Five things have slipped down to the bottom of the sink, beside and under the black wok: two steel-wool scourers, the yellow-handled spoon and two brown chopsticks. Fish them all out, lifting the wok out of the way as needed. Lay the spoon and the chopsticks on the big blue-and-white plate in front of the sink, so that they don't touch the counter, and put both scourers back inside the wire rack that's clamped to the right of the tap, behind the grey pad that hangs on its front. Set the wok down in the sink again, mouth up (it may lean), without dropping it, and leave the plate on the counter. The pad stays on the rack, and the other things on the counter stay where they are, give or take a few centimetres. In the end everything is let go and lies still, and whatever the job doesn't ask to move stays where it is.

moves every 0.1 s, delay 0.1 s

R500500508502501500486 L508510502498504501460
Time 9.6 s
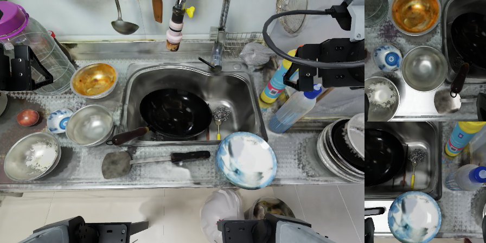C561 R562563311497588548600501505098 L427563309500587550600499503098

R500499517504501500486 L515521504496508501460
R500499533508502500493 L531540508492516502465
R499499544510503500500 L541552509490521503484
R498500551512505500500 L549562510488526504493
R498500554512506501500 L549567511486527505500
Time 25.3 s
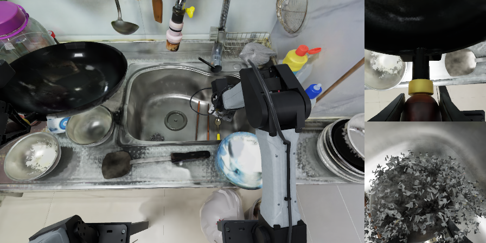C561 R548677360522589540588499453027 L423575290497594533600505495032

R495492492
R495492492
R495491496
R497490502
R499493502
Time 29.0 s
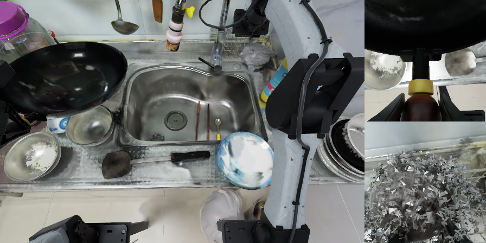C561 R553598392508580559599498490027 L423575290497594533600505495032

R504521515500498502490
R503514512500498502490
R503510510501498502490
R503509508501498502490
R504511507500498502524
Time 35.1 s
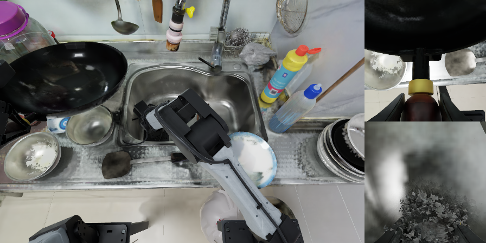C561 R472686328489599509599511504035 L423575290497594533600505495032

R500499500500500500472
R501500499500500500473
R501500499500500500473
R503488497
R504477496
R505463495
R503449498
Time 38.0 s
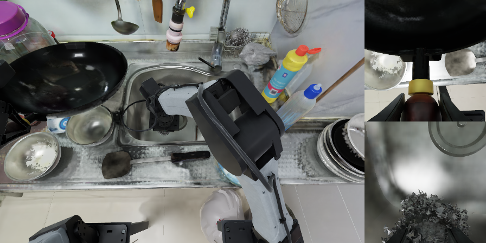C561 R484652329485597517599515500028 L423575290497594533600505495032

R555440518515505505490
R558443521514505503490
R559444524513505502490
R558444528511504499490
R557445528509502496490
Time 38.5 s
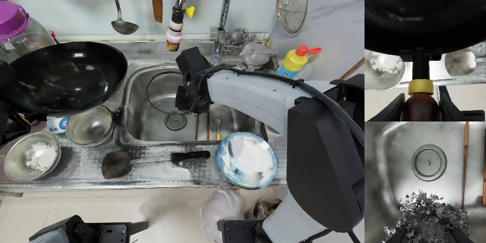C561 R507625337481591537597523493028 L423575290497594533600505495032

R553443536508501495490
R549434545510500494490
R549432550511500493490
R550436553511499491490
R552449556508499490490
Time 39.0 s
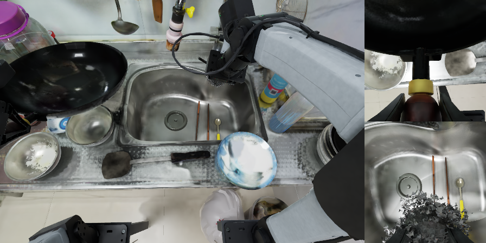C561 R529600349489588545598518489028 L423575290497594533600505495032

R555461558506499488490
R557472561506499487490
R560477563507499487490
R558495562508498488490
R556512560508497490490
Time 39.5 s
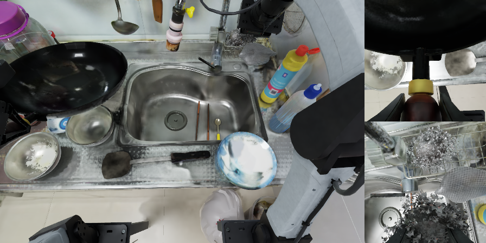C561 R550581372501583555599507487028 L423575290497594533600505495032

R547531551506495493490
R539539546505494495490
R526543536502494498490
R516546531499495499490
R509548528497496501490
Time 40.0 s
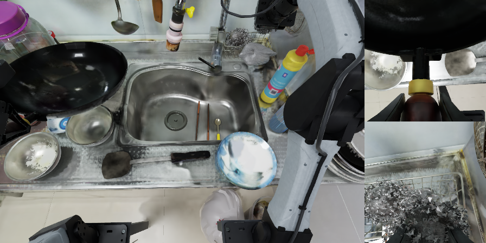C561 R566587388508578563599499489028 L423575290497594533600505495032

R506546527498497501490
R506538523499497501490
R506531520
R506519515
R506513512
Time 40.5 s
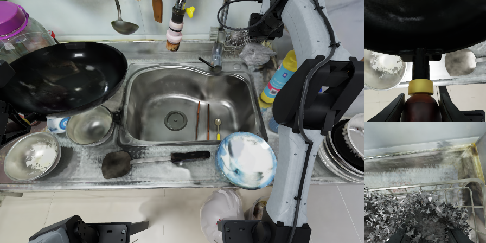C561 R567603395507581559600498491028 L423575290497594533600505495032

R505509510
R505509509
R505511509501499502524
R505512508501499502524
R505511506500499502519
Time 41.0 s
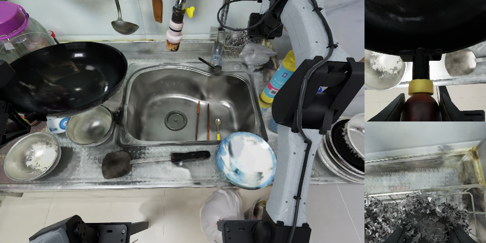C561 R567603397506580560600499491031 L423575290497594533600505495032

R503509502
R501505501
hold
R498489494
R499479488
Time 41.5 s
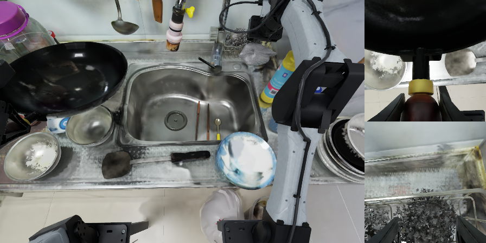C561 R568606398504580560600500492051 L423575290497594533600505495032

R496461476
R494443464
R485434451497502496472
R476436443492504493472
R470463438487504492487
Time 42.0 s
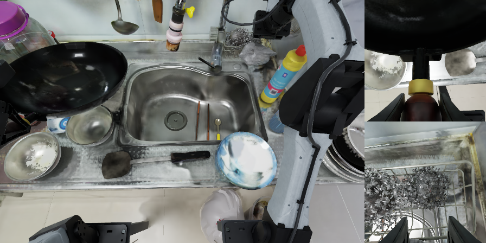C561 R566596386504585553600500492030 L423575290497594533600505495032

R465484441486503492500
R469510435484502495500
R475527433483502497500
R480542437485502499500
R481549443487501501500
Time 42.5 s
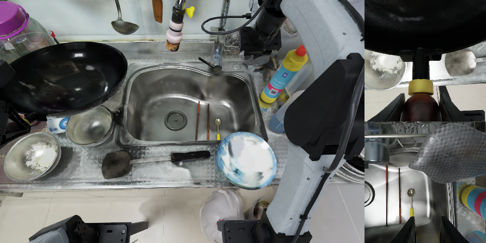C561 R554598363508594532600493495024 L423575290497594533600505495032

R482557448486501502500
R482560452486500503500
R483564458486500504500
R483566461485500504500
R485571467485501504500
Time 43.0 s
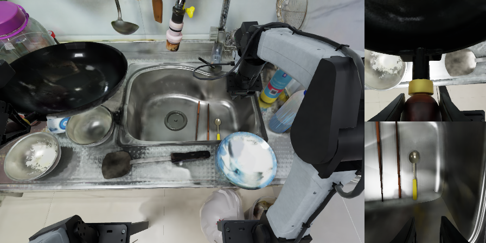C561 R548625344506599511600494497024 L423575290497594533600505495032

R487582468482501504500
R489587467481501504500
R490585469483501503500
R492575473488501502500
R494566476492501501500
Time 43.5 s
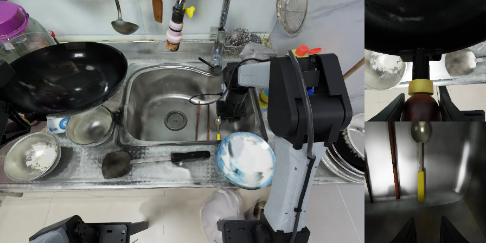C561 R545657336500600493600499498024 L423575290497594533600505495032

R495549478495501500500
R496537481496501500500
R496520483496501499500
R496510486496500499500
R496504487497500499500
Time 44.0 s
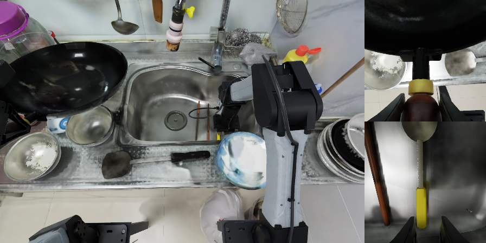C561 R544677333499599489600501497024 L423575290497594533600505495032

R496503488497500499500
R496503488497500499500
R496503488497500499500
R497502489
R499501493
R501500497
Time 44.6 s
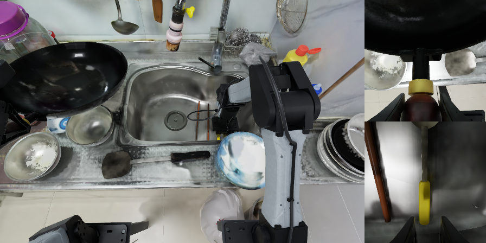C561 R543678330499599486600500497024 L423575290497594533600505495032

hold
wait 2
R499505499500501500500
R498512497500503500500
R497520496
R497527493
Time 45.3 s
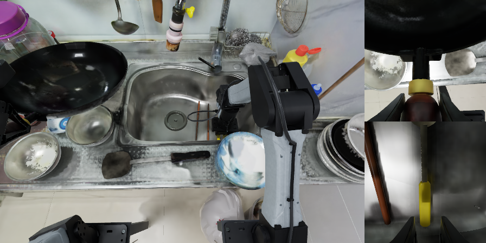C561 R543680330499599487600500496024 L423575290497594533600505495032

R498525492
R499520494
R499511497
R499505500
R499503500
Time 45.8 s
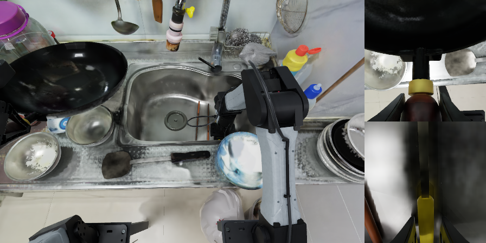C561 R543687328499599486600500494024 L423575290497594533600505495032

R499503500
R499503500
R499503500
R499503500500500500477
R499503500500500500477
R499503500500500500489
R499503500500500500489
